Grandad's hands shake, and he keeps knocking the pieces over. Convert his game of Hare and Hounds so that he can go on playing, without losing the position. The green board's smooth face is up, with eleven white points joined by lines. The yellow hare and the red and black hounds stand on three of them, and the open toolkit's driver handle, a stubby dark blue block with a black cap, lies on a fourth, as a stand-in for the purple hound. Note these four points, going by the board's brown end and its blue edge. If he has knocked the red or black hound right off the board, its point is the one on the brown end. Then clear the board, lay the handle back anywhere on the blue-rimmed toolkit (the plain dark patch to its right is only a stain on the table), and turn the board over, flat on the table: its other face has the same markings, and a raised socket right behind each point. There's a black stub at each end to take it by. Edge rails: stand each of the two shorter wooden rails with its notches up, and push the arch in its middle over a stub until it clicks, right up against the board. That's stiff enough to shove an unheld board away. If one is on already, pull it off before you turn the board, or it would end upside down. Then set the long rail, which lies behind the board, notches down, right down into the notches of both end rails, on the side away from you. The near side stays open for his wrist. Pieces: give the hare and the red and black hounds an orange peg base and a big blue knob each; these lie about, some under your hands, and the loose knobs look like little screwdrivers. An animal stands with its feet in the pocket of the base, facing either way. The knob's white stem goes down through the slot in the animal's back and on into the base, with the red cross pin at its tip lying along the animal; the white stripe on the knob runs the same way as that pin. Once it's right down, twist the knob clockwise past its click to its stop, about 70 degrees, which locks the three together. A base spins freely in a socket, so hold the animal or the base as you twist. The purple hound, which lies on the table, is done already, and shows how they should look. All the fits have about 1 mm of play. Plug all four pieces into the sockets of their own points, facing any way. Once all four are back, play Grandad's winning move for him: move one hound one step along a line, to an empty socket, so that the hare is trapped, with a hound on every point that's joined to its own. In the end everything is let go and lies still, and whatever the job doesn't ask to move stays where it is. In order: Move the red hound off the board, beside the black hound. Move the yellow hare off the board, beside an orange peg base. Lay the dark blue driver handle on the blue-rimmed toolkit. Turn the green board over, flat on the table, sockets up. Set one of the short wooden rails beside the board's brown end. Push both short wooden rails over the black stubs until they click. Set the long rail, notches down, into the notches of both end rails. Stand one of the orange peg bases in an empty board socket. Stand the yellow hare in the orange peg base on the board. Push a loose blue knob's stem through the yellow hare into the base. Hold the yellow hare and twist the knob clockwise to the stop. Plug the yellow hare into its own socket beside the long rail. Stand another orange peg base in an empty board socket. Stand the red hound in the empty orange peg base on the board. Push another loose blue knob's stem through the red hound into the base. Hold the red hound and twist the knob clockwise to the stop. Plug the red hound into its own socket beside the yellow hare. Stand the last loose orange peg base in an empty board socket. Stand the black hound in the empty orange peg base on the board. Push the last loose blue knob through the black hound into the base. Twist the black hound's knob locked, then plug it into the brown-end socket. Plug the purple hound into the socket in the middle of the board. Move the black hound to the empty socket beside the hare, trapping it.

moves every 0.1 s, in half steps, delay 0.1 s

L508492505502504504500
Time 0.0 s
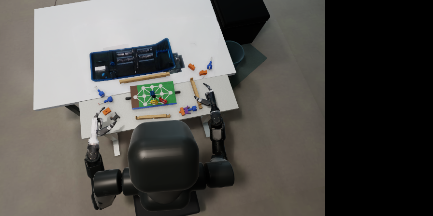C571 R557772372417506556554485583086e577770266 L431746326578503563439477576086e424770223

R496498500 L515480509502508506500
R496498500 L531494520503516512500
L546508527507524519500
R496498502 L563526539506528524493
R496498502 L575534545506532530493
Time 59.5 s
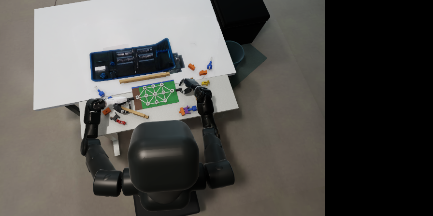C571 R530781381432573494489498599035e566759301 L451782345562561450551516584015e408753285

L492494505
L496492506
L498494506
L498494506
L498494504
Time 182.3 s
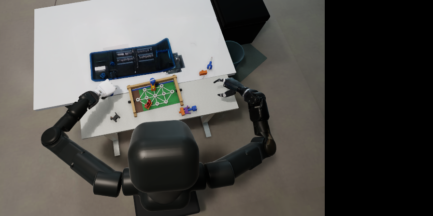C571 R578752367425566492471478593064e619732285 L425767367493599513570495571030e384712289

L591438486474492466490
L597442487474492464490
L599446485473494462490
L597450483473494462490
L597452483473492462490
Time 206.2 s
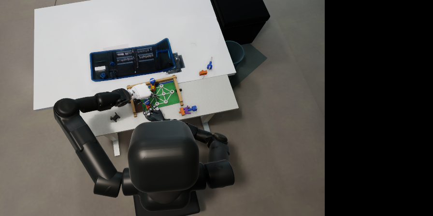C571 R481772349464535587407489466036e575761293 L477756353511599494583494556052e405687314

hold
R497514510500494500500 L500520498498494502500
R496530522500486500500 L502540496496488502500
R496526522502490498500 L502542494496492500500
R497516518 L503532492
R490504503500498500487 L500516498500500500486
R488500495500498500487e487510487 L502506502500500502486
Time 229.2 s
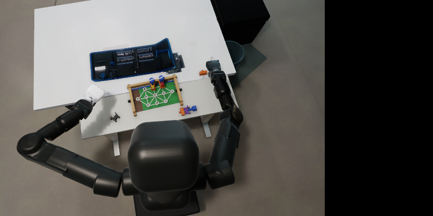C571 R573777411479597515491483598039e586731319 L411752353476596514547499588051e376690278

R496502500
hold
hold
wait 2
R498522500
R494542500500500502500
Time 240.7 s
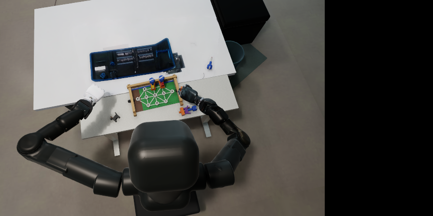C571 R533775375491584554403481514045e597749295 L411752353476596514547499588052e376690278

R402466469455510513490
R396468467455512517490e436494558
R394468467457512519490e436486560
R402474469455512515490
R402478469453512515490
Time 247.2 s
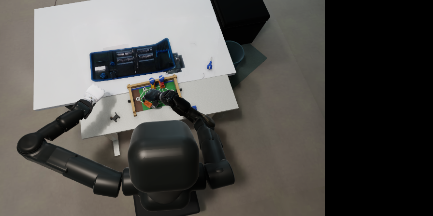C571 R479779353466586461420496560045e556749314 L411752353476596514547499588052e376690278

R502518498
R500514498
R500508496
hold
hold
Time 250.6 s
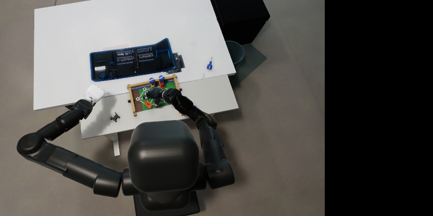C571 R483772355463585463422493562063e560748314 L411752353476596514547499588052e376690278

R590502536505534518500
R609508546504542522500
R623516551500548522509
R625522553498550522509
R622520557496550522510
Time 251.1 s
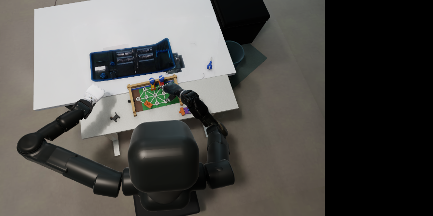C571 R507770368437576486452476584068e574755304 L411752353476596514547499588052e376690278

R620518558495548520508
R618516564493550518509e506518468
R616514568493550518508e493514481
R607512572493550518508
R599510573491548515506
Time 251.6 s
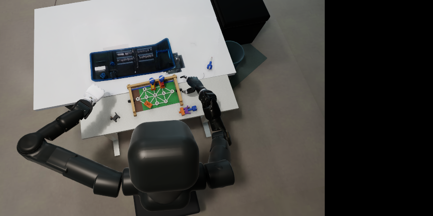C571 R537772385425565513496476597079e579757298 L411752353476596514547499588052e376690278

R595506577489546513500
R592498583491546511500
R592496587491548507500e460472555
R592496589492548505500e455462565
R568498585491542507500
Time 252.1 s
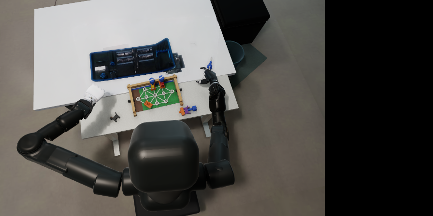C571 R563775404431562539539487591080e575752306 L411752353476596514547499588052e376690278

R560498582492538503500
R546504565494528502500
R529508550498520502500
R512504527500508500500e480472529
R499498510
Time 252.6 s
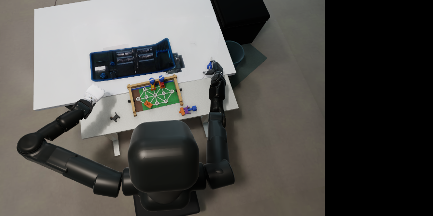C571 R574778416441563549558491581080e570742318 L411752353476596514547499588052e376690278

R492496503
R488502501
R492504501
R494502502
hold
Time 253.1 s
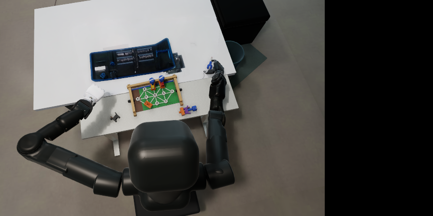C571 R574778417440563550559492581080e569741319 L411752353476596514547499588052e376690278

hold
hold
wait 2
R500514496
R500528496500500502500
R498534496
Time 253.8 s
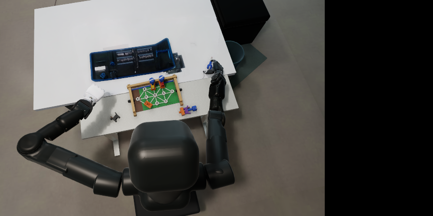C571 R573779417440563550558491581080e568741319 L411752353476596514547499588052e376690278

R498530496
R497518488
R494510477
R492506465
R489516451e475554456
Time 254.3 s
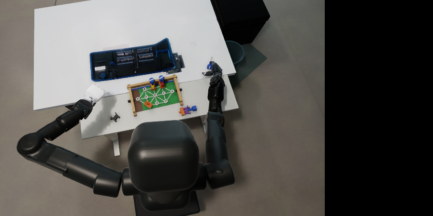C571 R572781416440562551558490581080e567744317 L411752353476596514547499588052e376690278

R490516447e469552456
R482516449
R484518449
R488518447
R488516447e465534459
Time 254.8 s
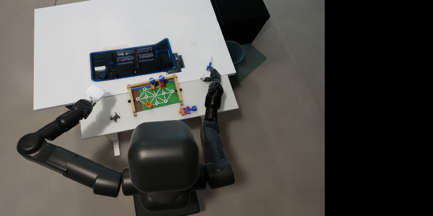C571 R569781405440561551558490581080e562754308 L411752353476596514547499588052e376690278

R488516447e456532463
R486498473
R494488494
R504466502
R506446502500502498500e479486519
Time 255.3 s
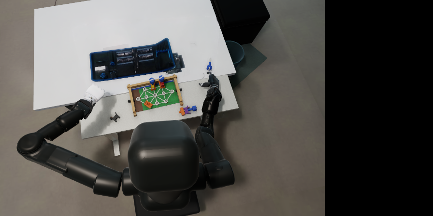C571 R567782398439562549558493581080e557759302 L411752353476596514547499588052e376690278

R508458505e479488517
R493478508
R492496501
hold
hold
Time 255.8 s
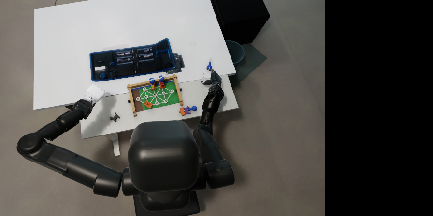C571 R568776398441563550559491580080e555757305 L411752353476596514547499588052e376690278

hold
R506496504494494502500
R511492511488488501500
R528488532488486499500
R535488547490486499500e532440562
R532492562500498498500e512440559
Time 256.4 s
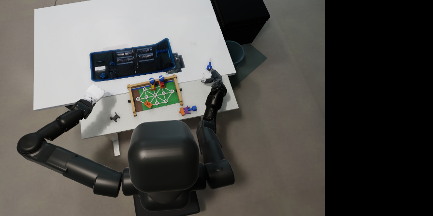C571 R570777401436566539551499586080e559753310 L411752353476596514547499588052e376690278

R517492575510510501500
R501502566516514501500
R488508551518514501500
R492514526510510501500
R491518507
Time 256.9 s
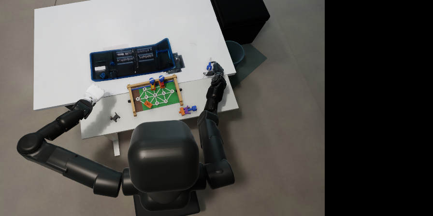C571 R573779415441563549558491581080e560743319 L411752353476596514547499588052e376690278

R500514504
R502514502
R504516502
R506516502
R506508500
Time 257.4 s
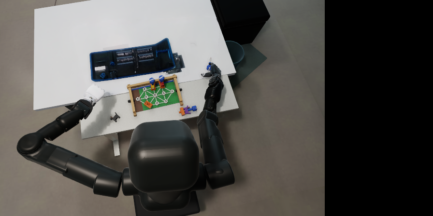C571 R571784415440563550558491581080e559743319 L411752353476596514547499588052e376690278

R506504498
R506502500
R504500500
R506500500
R506500500
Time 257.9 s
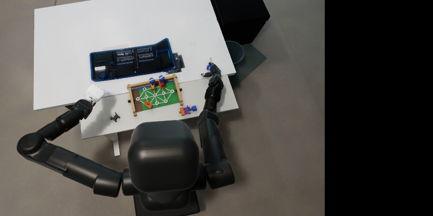C571 R571784416440562550558491581080e560742319 L411752353476596514547499588053e376690278

R504500500
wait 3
R501502492
R497504486498498500500
R497506482
R495508480
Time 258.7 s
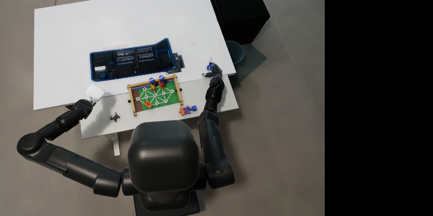C571 R573783415440562551558490581080e560744318 L411752353476596514547499588053e376690278

R498508472
R501508464
R501510458
R501512456
R501512456
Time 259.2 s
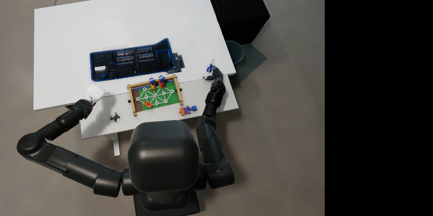C571 R574782408440562551558491581080e557750313 L411752353476596514547499588053e376690278

R499512456e474526470
R501512458e472524472
R495506460
R494506474
R497508488
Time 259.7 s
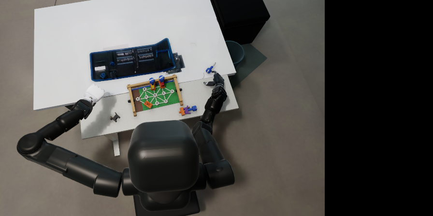C571 R574783399440562550558491581080e554755307 L411752353476596514547499588053e376690278

R496496500
R497482508
R497462508
R498444506
R502456504
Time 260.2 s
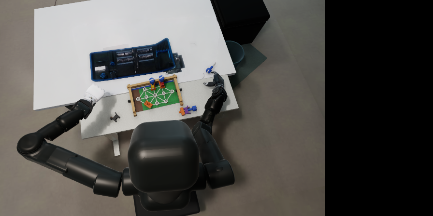C571 R574779398439563549558493581080e553755307 L411752353476596514547499588053e376690278

R500480504e489494507
Re490496503
R496496502
R492498501
R492498501
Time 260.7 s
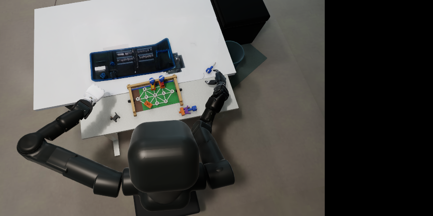C571 R575777399440563550559492580080e553754308 L411752353476596514547499588053e376690278

R496500500
hold
hold
hold
L502484498498500498500
L502468496
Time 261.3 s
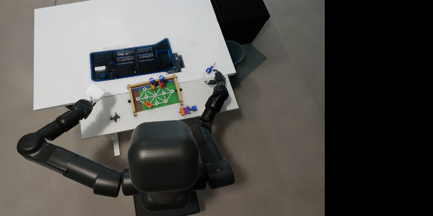C571 R575777399440563550558492581080e552754308 L411752353477596513547499588053e376690278

L513476487493506483500
L524492476488510471500
L520524467484510469507
L521550461482510469507
L527578454478510464507e493548487
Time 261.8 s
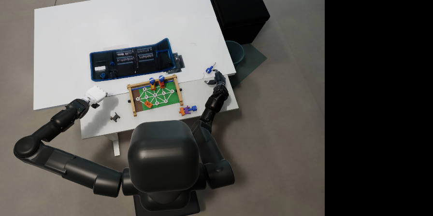C571 R575777399440563550558492581081e552754308 L418751348497600505555497584054e375690275

L532596448475510460506e497562492
L532610446475510462500
L534614448476510466500
L525596464483506479500
L514580475491502491500
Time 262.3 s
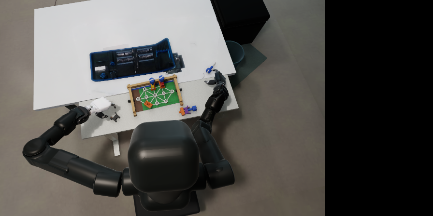C571 R575777399440563550558492581081e552754308 L425772337527596488561493579057e375702274

L507544486
L505518492
L502504496
hold
hold
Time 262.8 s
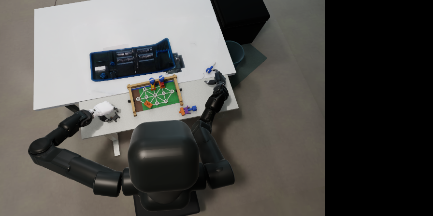C571 R575777399440563550558492581081e552754308 L427780335529594485562494578057e376708276

L502522498
L504540498
L507540492
L505528492
L502514498498498500489
L500506502498498500489
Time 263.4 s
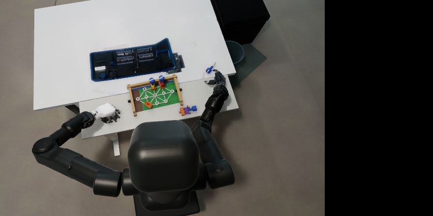C571 R575777399440563550558492581081e552754308 L428786334529594485562493578057e377711277

L502502502498498500460
L502500504500498500460
L502500502500500500467
L502500500500500500467
L502500500500500500467
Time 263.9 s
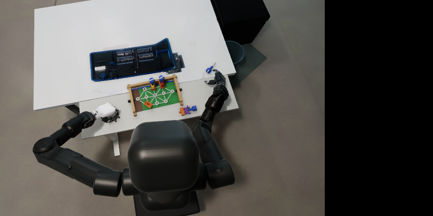C571 R575777399440563550558492581081e552754308 L428786335530594485561493579038e377711276

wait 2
L504484500510500505490
L508468503520502507490
L508472497533504514490
L500482498544504523490
L505494488544506525490
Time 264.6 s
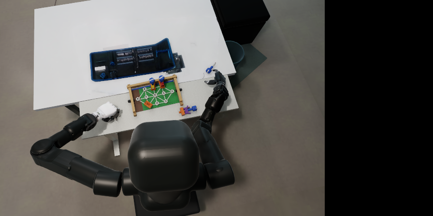C571 R575777399440563550558492581081e552754308 L429782337520598503564485576038e376711274

L507498488542508525490
L501502488538510525490
L497504488538510527490e499540464
L493506491538510529490e501546458
L489510491536510527490
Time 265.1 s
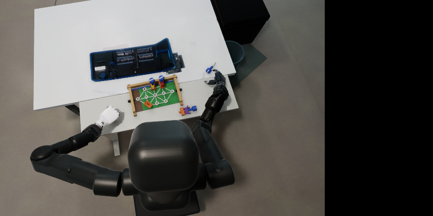C571 R575777399440563550558492581081e552754308 L429780338497590543576474560038e375715267

L486512493534514528490
L482506497536518531490
L476504498534520528490
L474504498532520528490
L468502502534524528490e503526460
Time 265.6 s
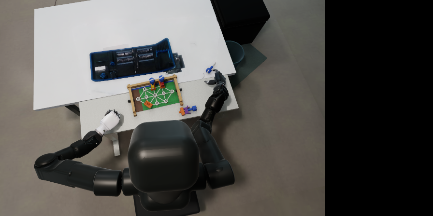C571 R575777399440563550558492581081e552754308 L426779338485567573591480537038e375723260

L464502505532528528490
L451504507530528528490
L451500511530532524490e512538467
L449514512525528518490
L449532510519520515490
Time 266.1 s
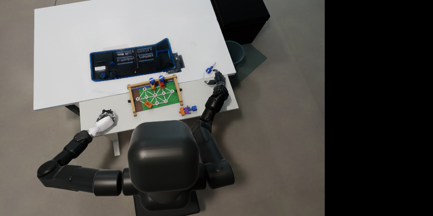C571 R575777399440563550558492581081e552754308 L418777340499539592600496503038e377729253

L470526506509510509490
L488510505
hold
L498496502
hold
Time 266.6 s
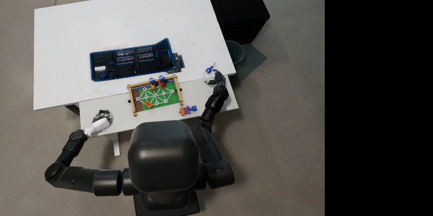C571 R575777399440563550558492581081e552754308 L413782341503534594600501497038e381737252

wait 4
L500508500
L498518498498500502490
L500516498
L502508498e506512494
L502504500498500500529e506510494
L500502500498498498529
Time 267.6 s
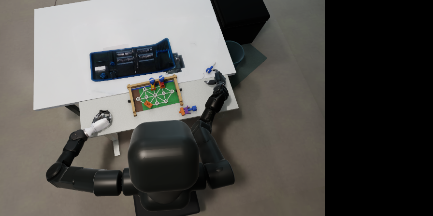C571 R575777399440563550558492581081e552754308 L413783341503534594600502496038e382738251

L500502498500500498519
L502502498500500500506
hold
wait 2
L494492496
L490484493500498498500
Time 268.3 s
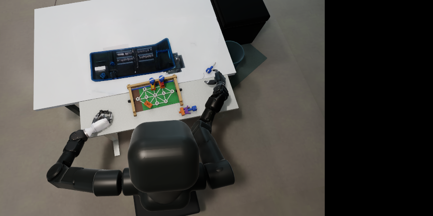C571 R575777399440563550558492581081e552754308 L413783341503535594600502496055e382738250

L493472483
L494462476e493488457
L495474482e499498464
L495492490
L498502494
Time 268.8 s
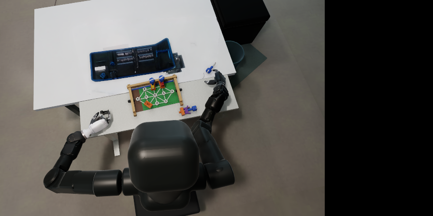C571 R575777399440563550558492581081e552754308 L412777338502534594600500498056e381737245

hold
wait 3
L501486490500498500500
L501472482500494500500
L503466482500474500500
L509468485502456498500e519520431
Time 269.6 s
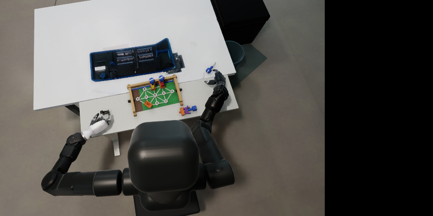C571 R575777399440563550558492581081e552754308 L412774336497534594600500503056e381736242

L521480485502452496491e539552435
L523492492505448490491
L526500498505448490490
L526500504505448492493
L527500510505450492491
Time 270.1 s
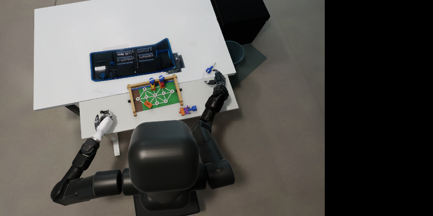C571 R575777399440563550558492581081e552754308 L414769336452531582586500551047e391748232

L529500514507450490493
L531500518509448491495
L531502520507448490500
L531506522507450488500e587560570
L530508524509450491500e581546582
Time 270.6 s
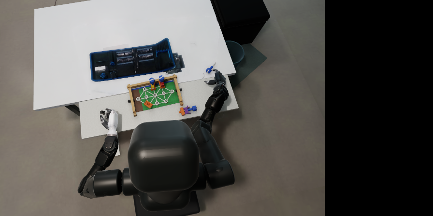C571 R575777399440563550558492581081e552754308 L416771338422530554556495583039e410766238

L524510528508450495500
L520514527509448493500
L511532521505460490500e551514572
L499540520504474494500
L493524514502486500500
